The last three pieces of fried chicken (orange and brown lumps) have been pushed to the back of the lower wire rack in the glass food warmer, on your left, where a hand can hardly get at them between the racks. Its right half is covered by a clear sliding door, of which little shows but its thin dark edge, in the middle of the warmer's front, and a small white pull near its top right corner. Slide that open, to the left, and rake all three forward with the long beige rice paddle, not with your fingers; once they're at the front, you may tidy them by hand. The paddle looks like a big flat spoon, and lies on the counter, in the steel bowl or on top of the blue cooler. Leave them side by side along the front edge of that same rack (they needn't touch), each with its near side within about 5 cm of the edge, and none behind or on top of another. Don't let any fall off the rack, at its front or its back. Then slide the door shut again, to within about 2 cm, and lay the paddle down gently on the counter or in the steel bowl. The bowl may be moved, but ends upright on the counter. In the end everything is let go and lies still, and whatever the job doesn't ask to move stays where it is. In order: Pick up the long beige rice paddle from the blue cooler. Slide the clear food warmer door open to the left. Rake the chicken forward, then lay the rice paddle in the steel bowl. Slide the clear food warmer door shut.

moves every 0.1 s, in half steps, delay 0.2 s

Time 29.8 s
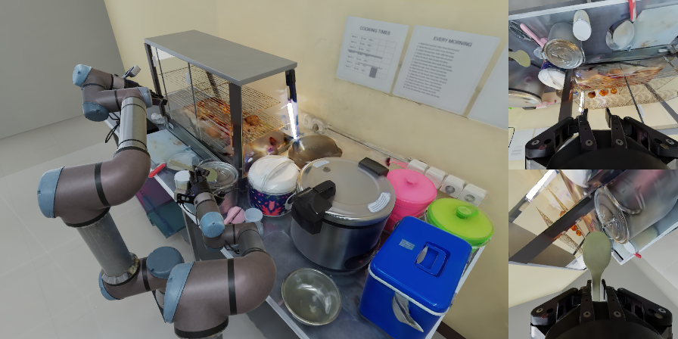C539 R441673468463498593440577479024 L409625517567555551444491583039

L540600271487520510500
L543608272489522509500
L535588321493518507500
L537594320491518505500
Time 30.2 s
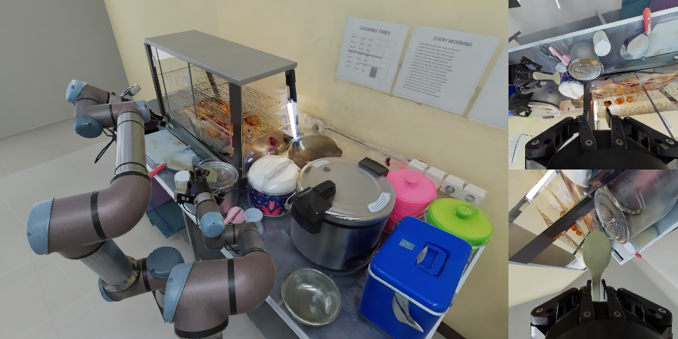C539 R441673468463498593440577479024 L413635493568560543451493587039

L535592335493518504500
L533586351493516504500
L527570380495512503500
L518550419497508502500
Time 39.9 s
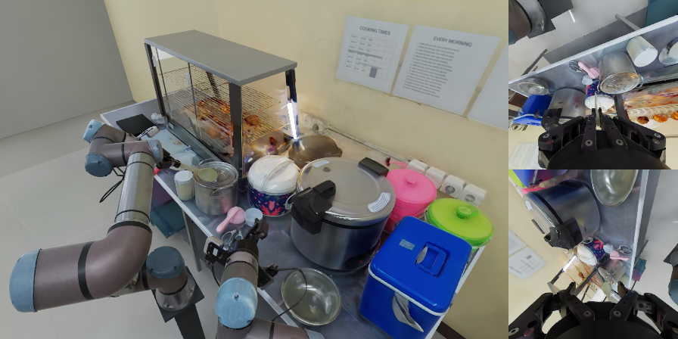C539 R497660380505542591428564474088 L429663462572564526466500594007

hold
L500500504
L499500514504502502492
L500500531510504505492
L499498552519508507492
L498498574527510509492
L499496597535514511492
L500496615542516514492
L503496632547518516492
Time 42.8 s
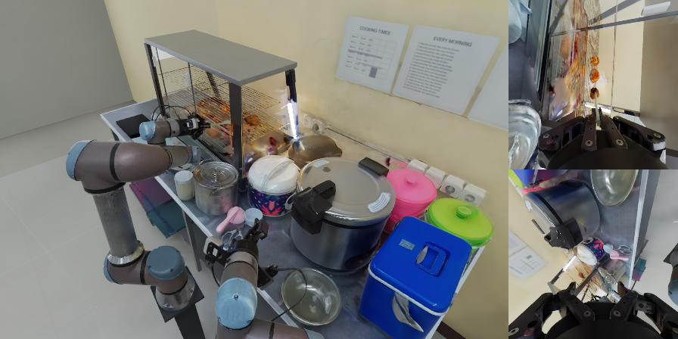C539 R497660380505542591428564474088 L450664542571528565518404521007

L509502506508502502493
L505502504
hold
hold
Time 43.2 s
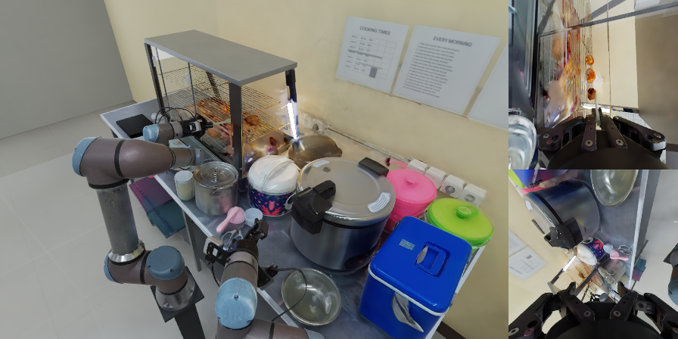C539 R497660380505542591428564474088 L452664544571524566520403514007

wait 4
L509502506502498499493
L519506512503496498493
L528508518504496495493
L532512522504496495493
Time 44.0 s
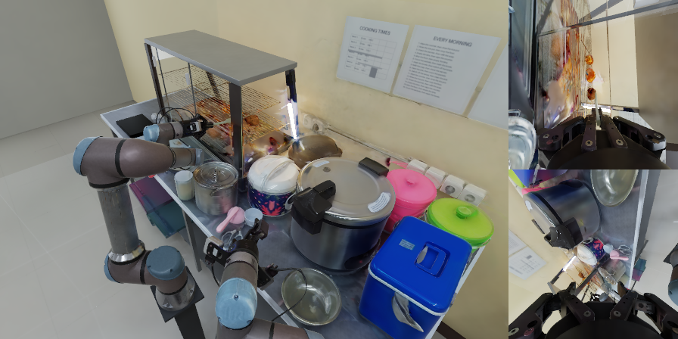C539 R497660380505542591428564474088 L453665545571523566520403513007

L536514525504496495493
L537512526506494494492
L539512525506494494492
L539512525506494494492
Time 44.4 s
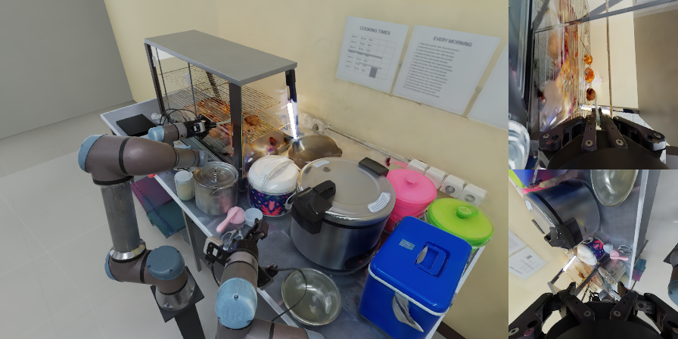C539 R497660380505542591428564474088 L457666547571521568518402511007

L539512525506494494492
L539514525504494495492
L537514526504494495492
L537514526504496495492
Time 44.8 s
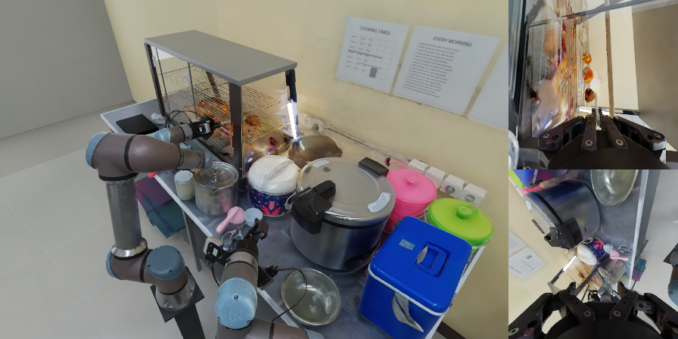C539 R497660380505542591428564474088 L462668550569517570515402509007

L537512526504496495492
L536512527504496495492
L535510530504496495492
L536510532504498495492
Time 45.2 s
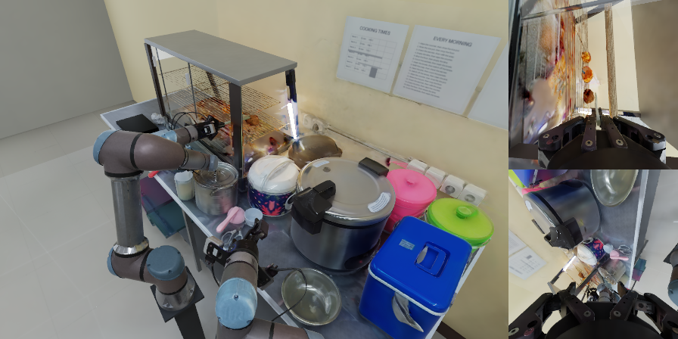C539 R497660380505542591428564474088 L466669553568515571513401508007

L534510533
L533508534
L532508532
L529506532
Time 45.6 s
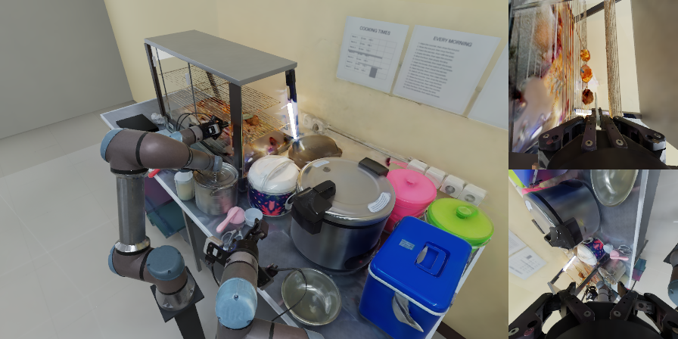C539 R497660380505542591428564474088 L470670557568513572512401506007

L527504528497498502492
L523502526496498505492
L516504518489498509492
L510504513487500513493
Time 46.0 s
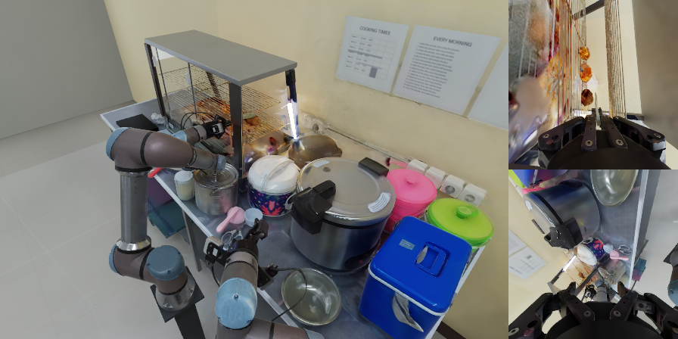C539 R497660380505542591428564474088 L474671560568512572511401506007

L506502506483500515492
L501498502483500515492
L495500496487500513493
L489500490491500508493
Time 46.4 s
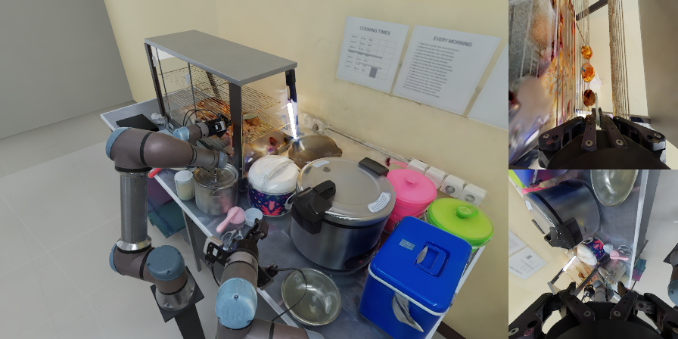C539 R497660380505542591428564474088 L475671562567519572516402511007

L483500484493500507492
L480500479494500506492
L475494475493500507492
L473488475489498509492
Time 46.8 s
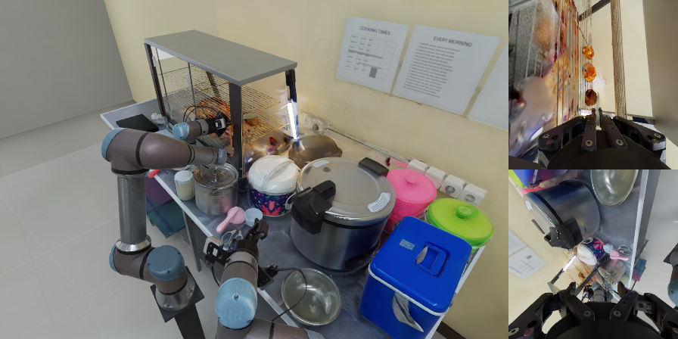C539 R497660380505542591428564474088 L475671561566525571520403515008

L471484471487498510492
L471480471486498511492
L468480471487498513492
L468482471487500513492
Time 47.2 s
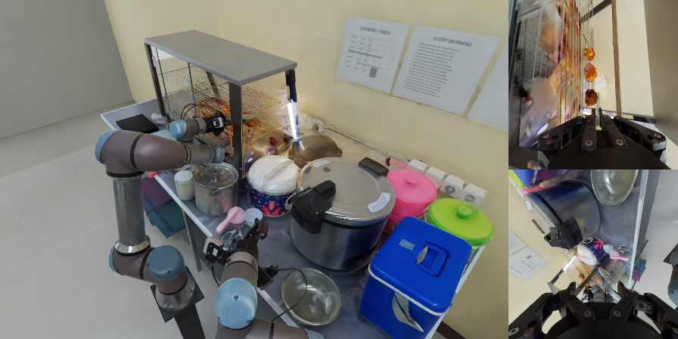C539 R497660380505542591428564474088 L472669559566529570523404518008

L467484469487500510492
L466488467489500509492
L465494465491500505492
L464498464493500504492
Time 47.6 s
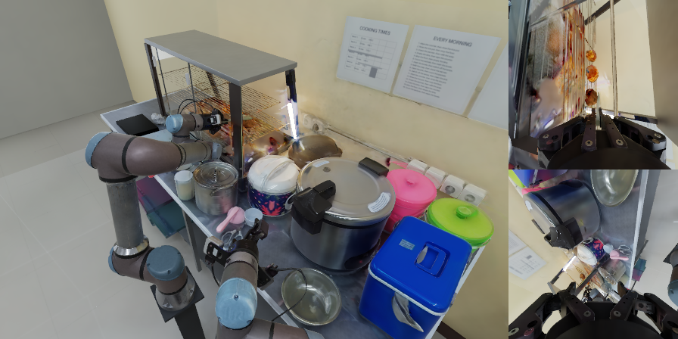C539 R497660380505542591428564474088 L469666555564535568528407522008

L464500464
L464502464
L464504464
L464504464
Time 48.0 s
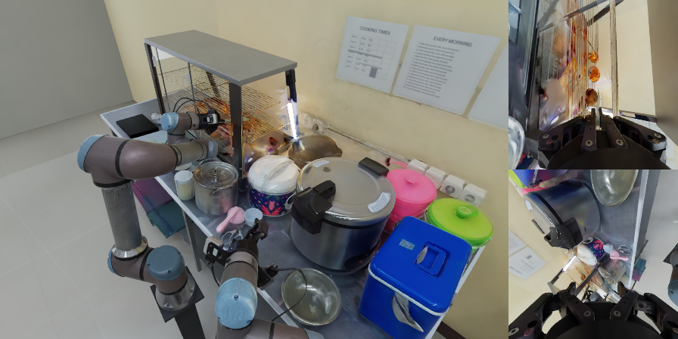C539 R497660380505542591428564474088 L465665551564538567529408525008

L465506465
L467506466
L469506469
L472506473
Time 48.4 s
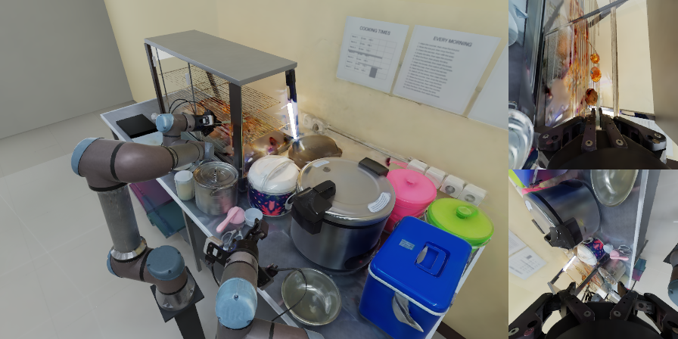C539 R497660380505542591428564474088 L461664547564538567529408525008

L475506475
L476506477
L479506480
L480504482
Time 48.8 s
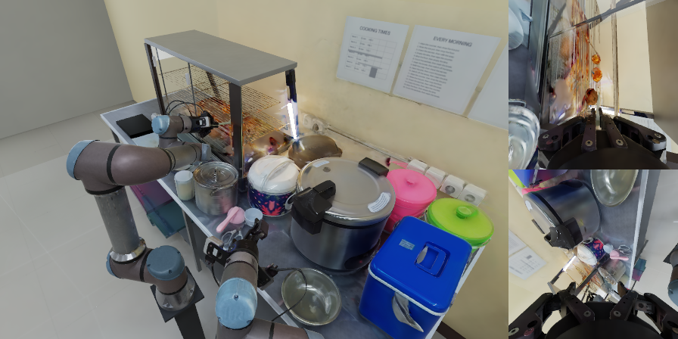C539 R497660380505542591428564474088 L458664544564538567530408525008

L482504483
L483504484
L484504486
L484506486
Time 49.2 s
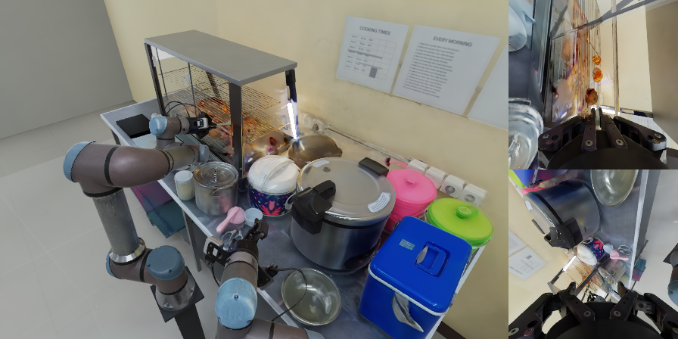C539 R497660380505542591428564474088 L456664542564538567530408525008

L485506488
L489506490
L491498494503498498492
L495492496507498493492
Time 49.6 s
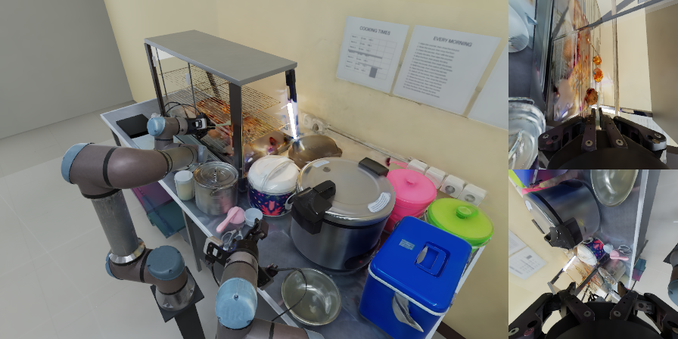C539 R497660380505542591428564474088 L455665540564538567530408525008

L496486498511498491492
L496480498513498487492
L497486499510500489492
L497490499507500493493
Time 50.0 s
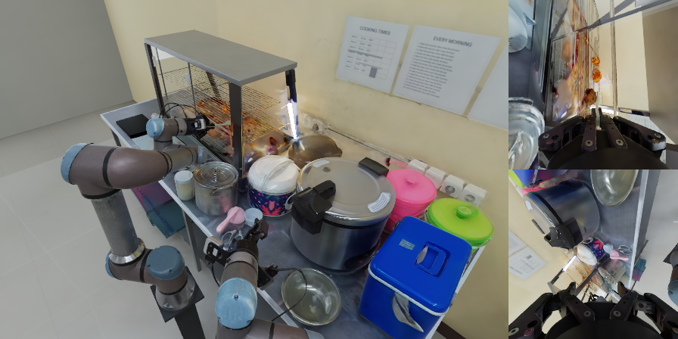C539 R497660380505542591428564474088 L454663540564535568528407523007

L497496499
hold
hold
hold
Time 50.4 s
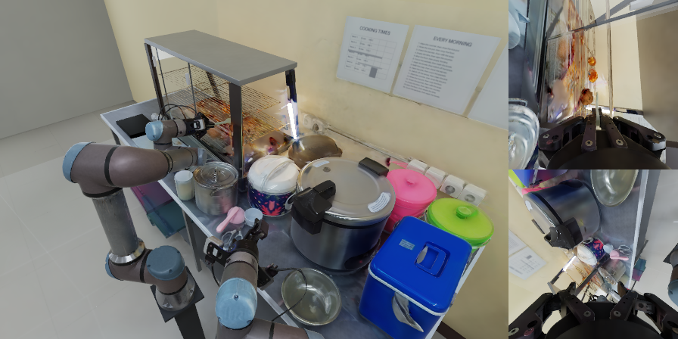C539 R497660380505542591428564474088 L454662540565530569524405519007

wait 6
L497500511
L496502524501500497493
L493504535
L493504542504500495493
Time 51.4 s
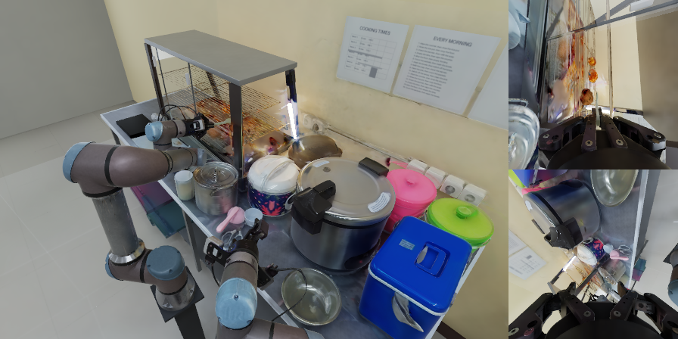C539 R497660380505542591428564474088 L454662540565530570524405519007

L491506546504500495493
L490506548505500497493
L490506548505500497493
L490506548505500497493
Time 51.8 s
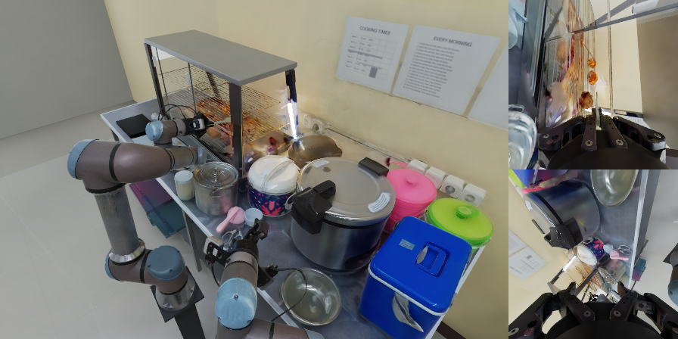C539 R497660380505542591428564474088 L453663544565529570523404518007

L492504540
L492504540
L492504540505500497493
L491506543
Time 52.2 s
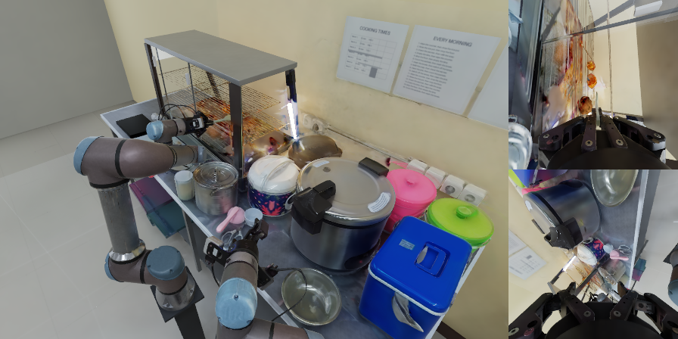C539 R497660380505542591428564474088 L452664550566527570521404517007

L491506546504500495493
L490506548504500495493
L490506548504500495493
L490506548504500495493
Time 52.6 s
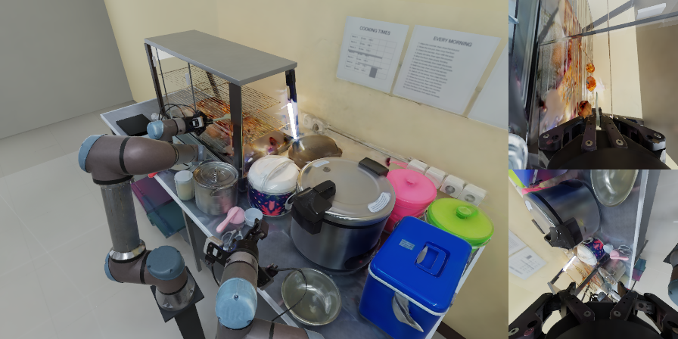C539 R497660380505542591428564474088 L451665555566525571520403515007

L490506548505500497493
L492504540
L492504540505500497493
L492506540
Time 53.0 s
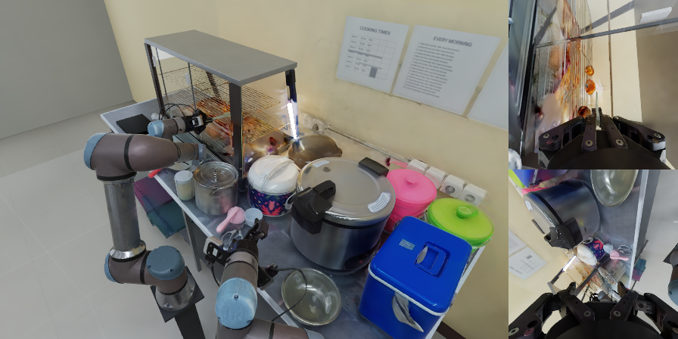C539 R497660380505542591428564474088 L449666560566523571518403514007

L491506543
L491506546505500497493
L493504537
L494504539
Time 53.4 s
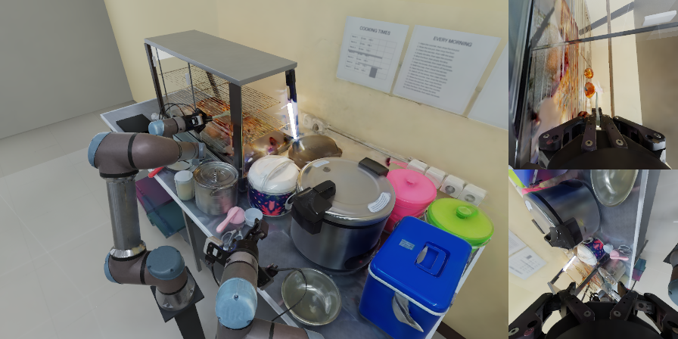C539 R497660380505542591428564474088 L448667566567521572517402513007

L495504541504500495493
L498506543
L503506543
L510506543503500498493
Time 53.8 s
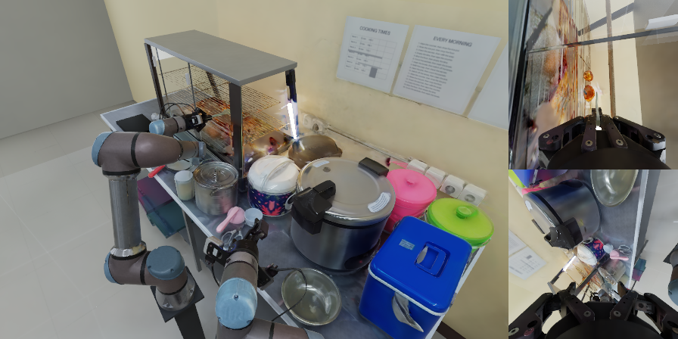C539 R497660380505542591428564474088 L448668570567519572516402511007

L516506542503500498493
L523506542
L530506541503502498493
L524504532
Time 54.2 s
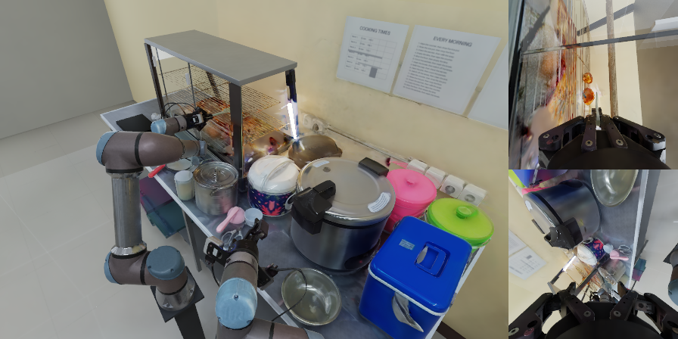C539 R497660380505542591428564474088 L448669575567518572515402510007

L525502529
L527502528
L527500528498500501493
L528500527496500505493
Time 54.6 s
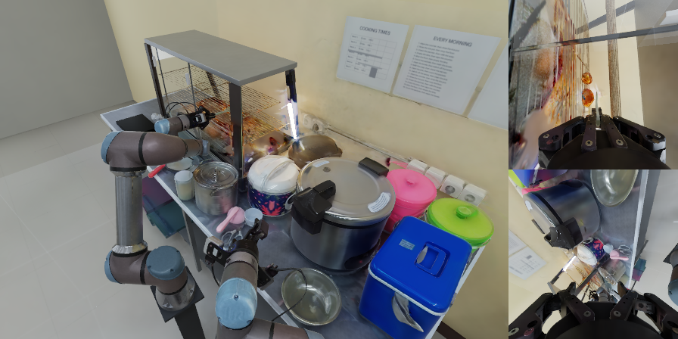C539 R497660380505542591428564474088 L451670580567517572514401509007

L521500520491500508493
L516500514487500513493
L509500506483500515493
L504494502483500518493
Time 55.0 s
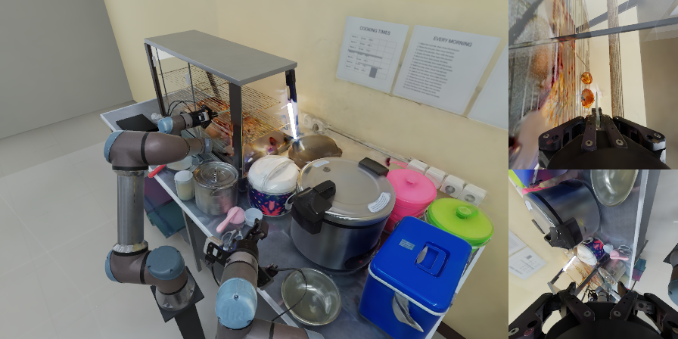C539 R497660380505542591428564474088 L454671583567520572516402512007

L497498495487500513493
L494498490490500511493
L487498482493500507492
L482498478494500506492
